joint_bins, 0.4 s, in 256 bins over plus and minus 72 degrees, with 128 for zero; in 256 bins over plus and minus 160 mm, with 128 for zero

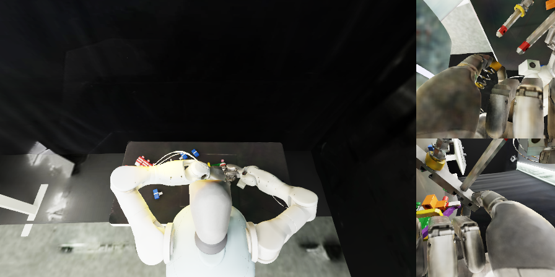R joints 76 -55 -13 94 -14 15 1, 408 -52 187, -26 96 3, -63 -19 76, 8, tips -32 -89 196, -31 -105 199, -18 -76 102, 2 -77 94, 20 -85 82. L joints 114 -35 -23 116 -88 11 9, 287 -75 260, -20 -18 -96, 46 -89 7, 17, tips -43 87 193, -43 113 194, -20 77 100, 0 79 94, 18 86 83. Camera -91 25 1366, 54 -2 -84, -2 -100 1

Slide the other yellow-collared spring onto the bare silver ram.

128 128 128 128 128 128 128 0 128 128 128 128 128 128 128 128 128 128 128 128 128 128 128 135 137 126 126 119 135 124 0 128 128 128 128 128 128 128 128 128 128 128 128 128 128 128
